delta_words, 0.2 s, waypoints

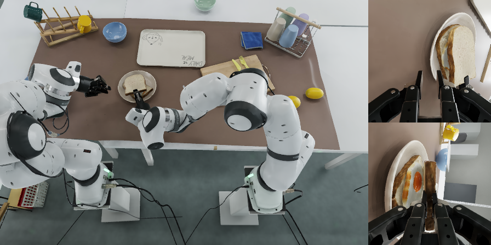R -227 1057 668, -36 24 90, -9 -97 22, 10. L -368 1046 674, 59 76 27, 69 -65 31, 24. Camera 1125, 1 90 43, 100 -1 0

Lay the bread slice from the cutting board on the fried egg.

R left 4 down 3 away 2 tipaway 0 close 1 L close 1
